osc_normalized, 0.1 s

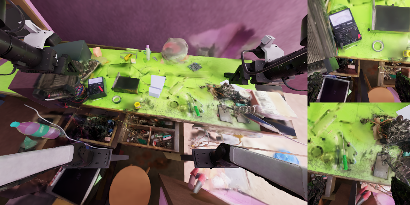R 262 -346 281, 43 1 -90, 1 -100 -1, 88. L 282 338 292, 42 -4 -91, -8 -100 1, 94. Camera 6 7 544, 50 -2 -86, 0 -100 3

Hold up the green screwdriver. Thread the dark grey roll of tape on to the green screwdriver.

[-0.018, 0.024, -0.083, 0.002, -0.006, 0.012, -0.71, 0.020, -0.041, -0.083, 0.016, 0.044, -0.059, -1.00]
